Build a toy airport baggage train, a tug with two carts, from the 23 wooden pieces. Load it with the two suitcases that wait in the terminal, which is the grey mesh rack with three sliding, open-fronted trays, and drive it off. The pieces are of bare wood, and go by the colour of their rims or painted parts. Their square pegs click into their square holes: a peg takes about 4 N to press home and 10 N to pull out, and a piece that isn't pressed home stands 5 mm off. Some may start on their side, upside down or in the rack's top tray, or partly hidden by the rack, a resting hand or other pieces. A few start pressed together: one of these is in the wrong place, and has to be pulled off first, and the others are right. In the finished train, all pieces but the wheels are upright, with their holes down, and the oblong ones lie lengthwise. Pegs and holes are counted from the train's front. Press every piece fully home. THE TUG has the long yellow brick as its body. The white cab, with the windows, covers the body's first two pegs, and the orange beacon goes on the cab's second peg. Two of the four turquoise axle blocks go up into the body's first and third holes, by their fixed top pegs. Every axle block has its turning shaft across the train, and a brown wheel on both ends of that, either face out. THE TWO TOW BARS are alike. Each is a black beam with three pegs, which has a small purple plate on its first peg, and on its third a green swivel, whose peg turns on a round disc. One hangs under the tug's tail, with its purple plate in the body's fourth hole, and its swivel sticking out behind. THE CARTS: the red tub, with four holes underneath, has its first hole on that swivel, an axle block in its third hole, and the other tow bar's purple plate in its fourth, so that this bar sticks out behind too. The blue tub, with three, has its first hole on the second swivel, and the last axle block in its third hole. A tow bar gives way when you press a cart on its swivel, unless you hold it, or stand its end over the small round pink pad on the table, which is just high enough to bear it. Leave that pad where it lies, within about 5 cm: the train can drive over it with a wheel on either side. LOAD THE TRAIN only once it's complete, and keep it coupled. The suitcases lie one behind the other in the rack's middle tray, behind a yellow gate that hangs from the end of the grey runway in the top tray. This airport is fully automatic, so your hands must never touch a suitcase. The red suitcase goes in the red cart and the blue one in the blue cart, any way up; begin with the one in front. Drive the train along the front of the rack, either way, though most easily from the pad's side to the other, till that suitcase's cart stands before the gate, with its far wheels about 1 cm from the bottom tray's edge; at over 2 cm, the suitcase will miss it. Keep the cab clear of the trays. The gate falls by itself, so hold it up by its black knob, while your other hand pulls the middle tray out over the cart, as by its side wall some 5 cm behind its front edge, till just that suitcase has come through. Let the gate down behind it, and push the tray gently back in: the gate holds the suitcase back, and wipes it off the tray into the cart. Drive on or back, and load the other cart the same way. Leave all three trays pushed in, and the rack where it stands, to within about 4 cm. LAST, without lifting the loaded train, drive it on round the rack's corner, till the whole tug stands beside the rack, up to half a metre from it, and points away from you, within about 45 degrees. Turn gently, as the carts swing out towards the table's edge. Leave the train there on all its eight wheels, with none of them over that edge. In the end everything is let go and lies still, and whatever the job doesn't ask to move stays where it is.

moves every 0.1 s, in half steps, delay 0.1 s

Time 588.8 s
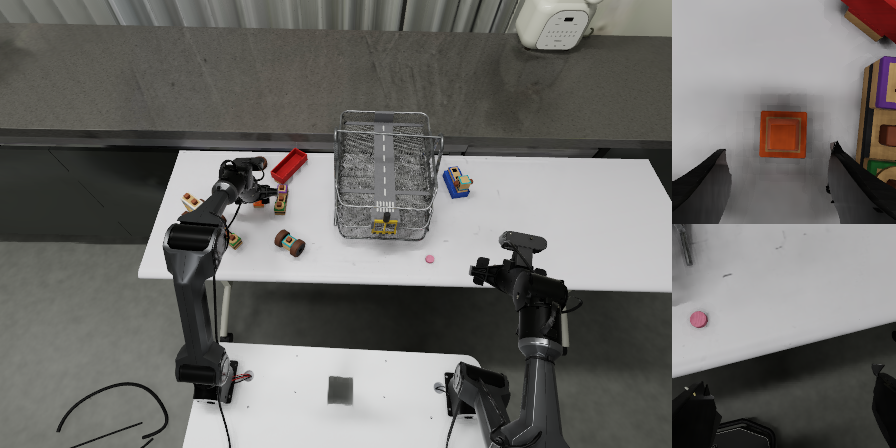C558 R587687332514583553597499476087 L436724410498593536600501502053

L506484520514500497500
L506484520513500495500
L506484520513500495500
L506484520513500498500
L506484520513500498500
L506484520511500497500
L506484520513500495500
L506484520511500497500
L506484520513500498500
L506484520513500498500
L506484520513500498500
L506484520513500495500
L505484521513500495500
L506484520513500498500
L506484520513500498500
L509488525514500497500
L512492534517500497500
L509504537517500497500
L505508535514500497500
L504508534514500497500
L504502531513500498500
L504496531516502498500
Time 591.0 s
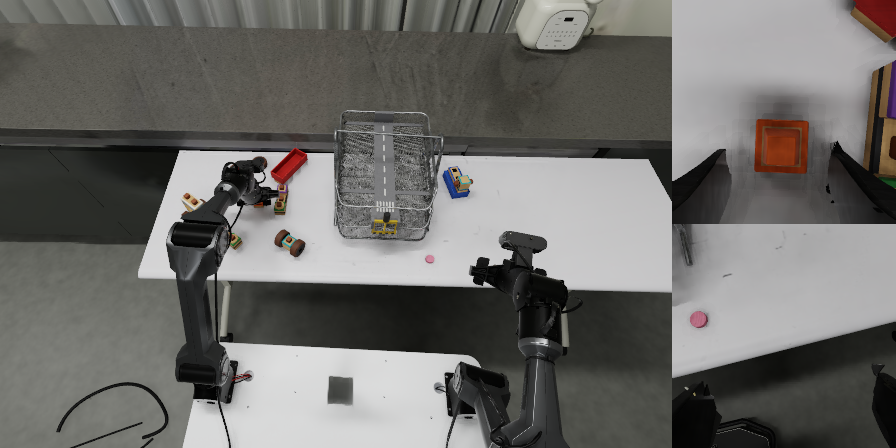C558 R587687332514583553597499476087 L436729412498593536600501503053

L504494531516502498500
L505494532516500498500
L506496531514500497500
L506496531514500497500
L505488530514502497500
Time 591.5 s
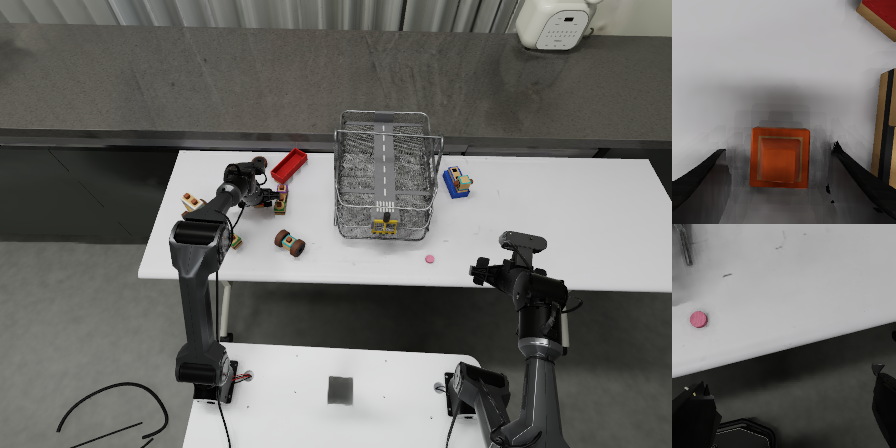C558 R587687332514583553597499476087 L436732413498593536600501503053

L505482527516502498500
L505480527516500498500
L505480527516500498500
L503480525514500497500
L506480525514500497500
L506480525514500497500
L505480524514500500500
L505480524514502500500
L505480524514500497500
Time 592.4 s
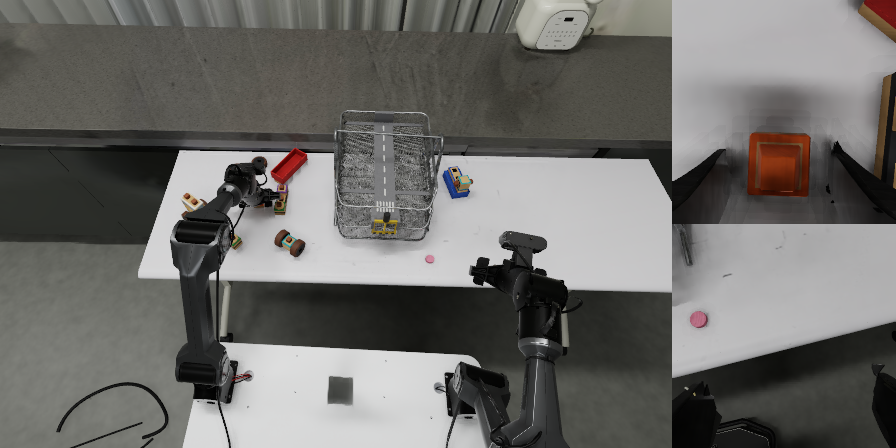C558 R587687332514583553597499476087 L436733413498593536600501503053

L505480524514500497500
L505480524514502497500
L505480524514502497500
L505480524514500497500
L505480524514500497500
L505480524514500497500
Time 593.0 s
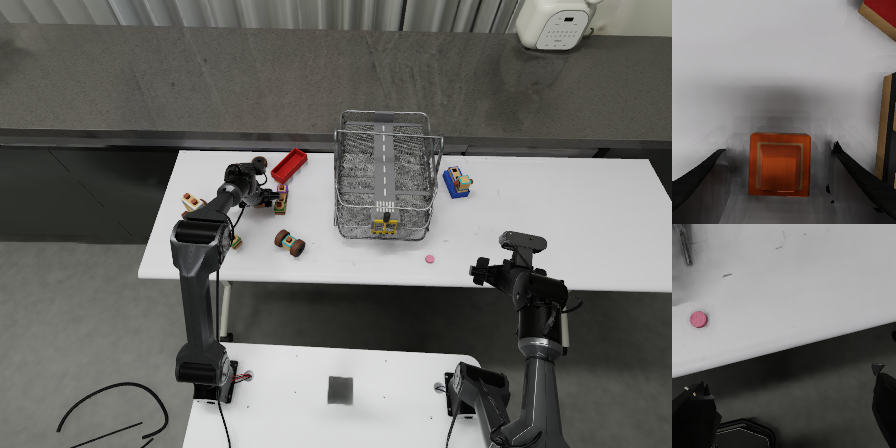C558 R587687332514583553597499476087 L436733413498593536600501502053

L505480524514500497500
L505480524514500497500
L505480524514500497500
L505480524514500497500
L505480524514500497500
L505480524514500497500
L505482521511500497500
L503484514508500497500
L502488510
L502492504503500500500
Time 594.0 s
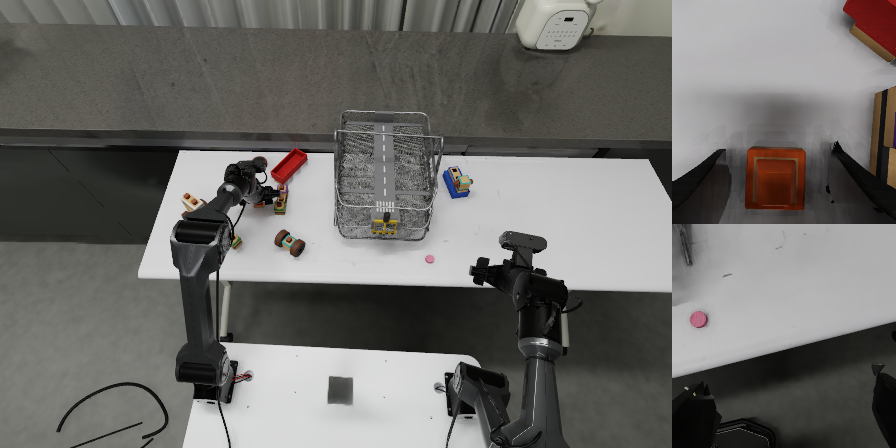C558 R587687332514583553597499476087 L437732416499592540600500502053

L500494500
L499494499500500500500
L498496496499500501500
L498496496
L498496496
L498496496
L500496497
L500496497
L498496496
L500496497
L500496497
L500496497
L500496497
L500496497
L500496497
L499494499
L500494500
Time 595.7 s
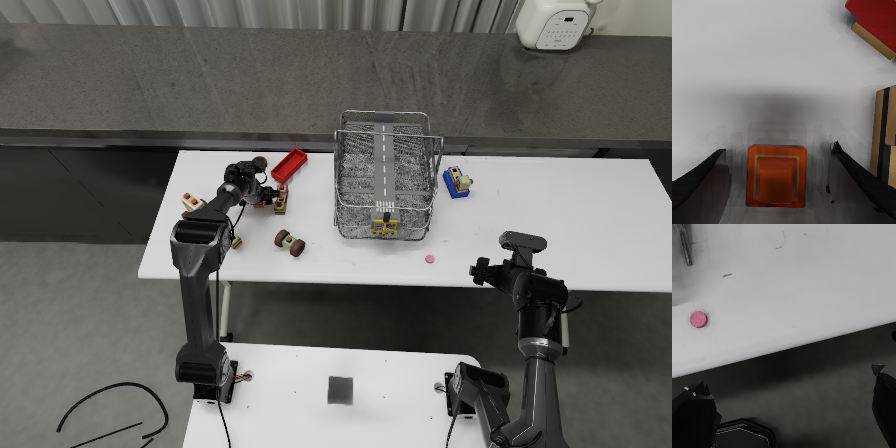C558 R587687332514583553597499476087 L437732415499592539600500503053

L500494500
L500494500
L499494501
L499494501
L500494500
L500494500
L500494500
L500494500
L500494500
L500494500
L500494500
L499496501
L500498500500500500464
L500500500500500500464
L500500500500500500478
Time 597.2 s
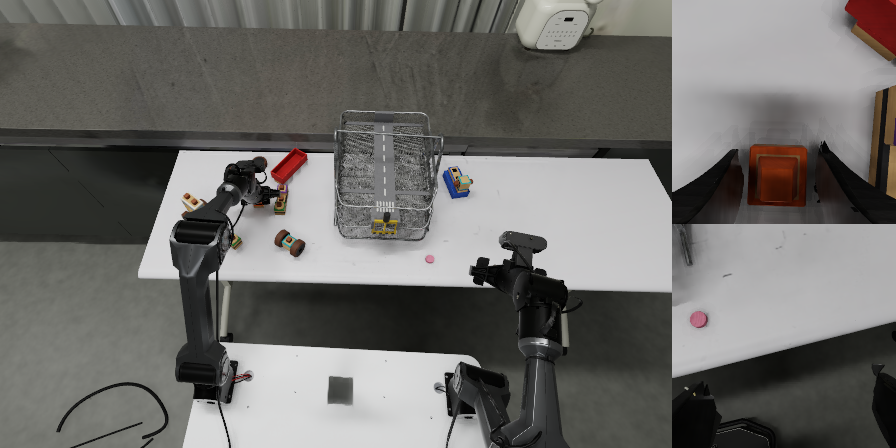C558 R587687332514583553597499476087 L436731415499592540600500503035

L500500500500500500488
L500500500500500500488
L500500500500500500488
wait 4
L503486500
L504472498
L499452499
L490438499500496500490
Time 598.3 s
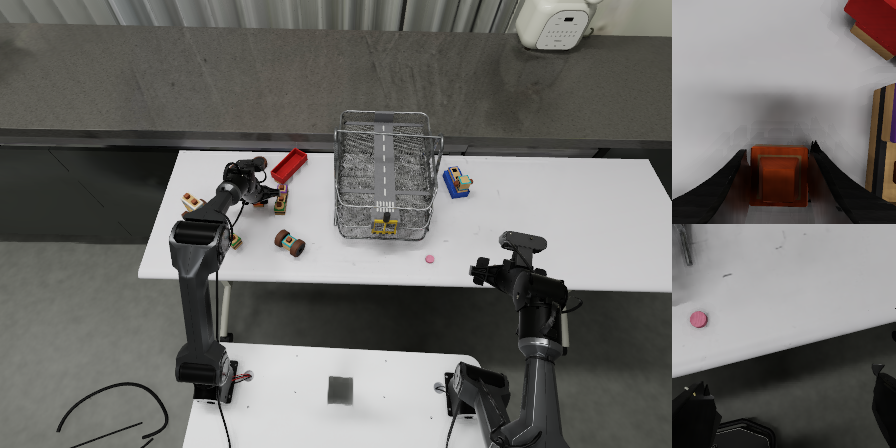C558 R587687332514583553597499476087 L436729415499592539600500503030

L469426487500484500490
L451418473499474499490
L430416461499462499490
L421416452499456499490
L418422444496454499490
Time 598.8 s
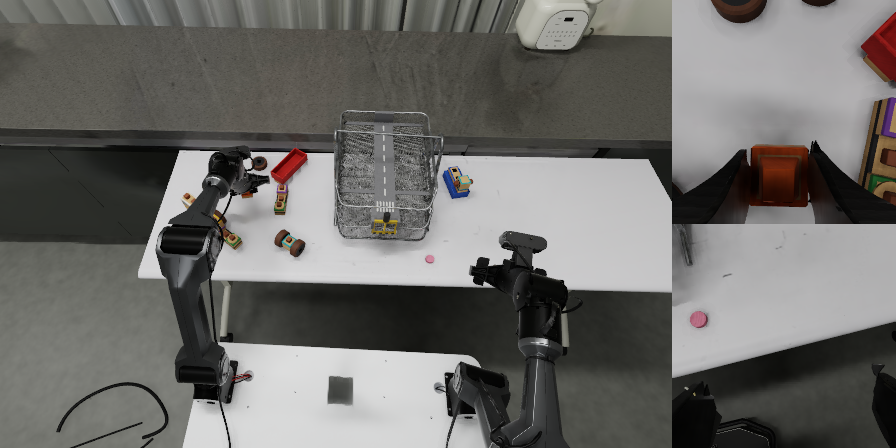C558 R587687332514583553597499476087 L429712411494592539598499518030

L419428437496452499490
L423434433496452499490
L426438430497452500490
L429444430496454502490
L429450430496454502490
